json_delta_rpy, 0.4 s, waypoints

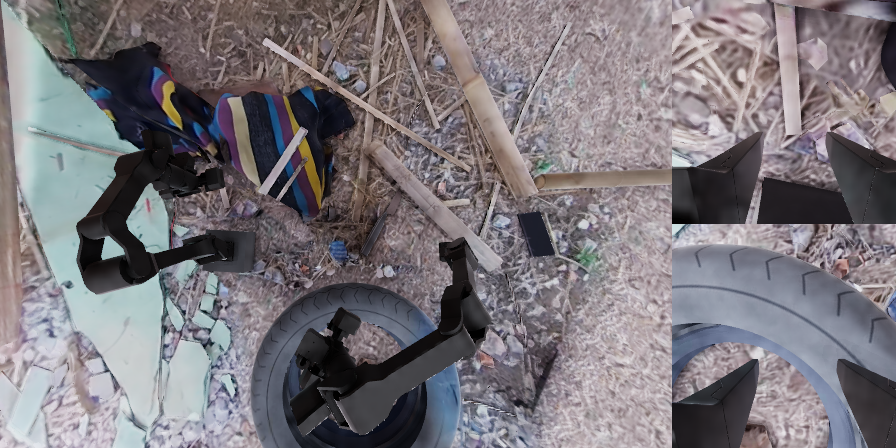R -208 34 240, 2 29 -96, 85 -51 -13, 54. L 206 435 103, -1 -1 -100, 20 -98 1, 43. Camera 53 4 834, 5 0 -100, 0 -100 0

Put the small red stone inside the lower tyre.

{"right": {"position": {"x": 97.1, "y": 61.2, "z": -34.7}, "rotation": {"roll": -1.1, "pitch": 1.7, "yaw": -14.6}, "grip": 0.64}, "left": {"position": {"x": 2.2, "y": -0.1, "z": -88.6}, "rotation": {"roll": 0.3, "pitch": -0.1, "yaw": 4.7}}}
